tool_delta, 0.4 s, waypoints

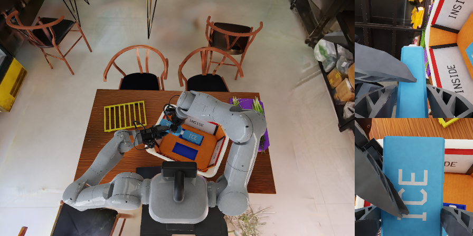R -39 1061 499, -34 94 -5, 34 17 93, 60. L -61 1066 489, 93 18 32, -15 98 -12, 29. Camera 1305, -1 89 47, 100 2 0

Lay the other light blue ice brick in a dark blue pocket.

R499499501501499501490 L501498500500500500511
